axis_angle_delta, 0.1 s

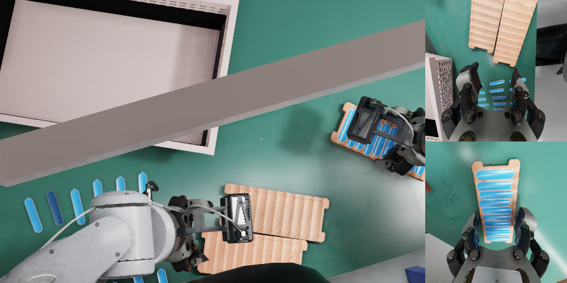R 318 -348 16, 21 28 -94, 80 -61 0, 81. L 236 -3 91, -5 -37 -93, -99 14 0, 64. Camera 205 -17 1186, 15 -4 -99, -23 -97 0

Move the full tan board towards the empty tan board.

right position: 0.0 -0.1 -0.3; rotation: -0.95 0.31 0.08 0.5; gripper: 5.8
left position: 0.0 0.0 0.0; rotation: 0.86 -0.44 0.25 0.1; gripper: 6.3
